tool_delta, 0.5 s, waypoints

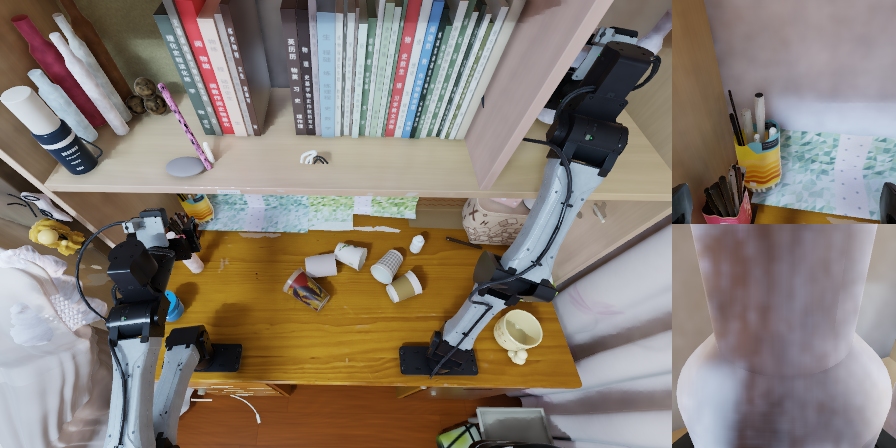R 455 345 559, 41 17 90, 91 -2 -41, 51. L -377 612 396, -13 21 97, 99 0 13, 86. Camera 911, 1 84 54, 100 -1 0

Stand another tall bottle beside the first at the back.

R497500501498503502458 L500501500500500499501
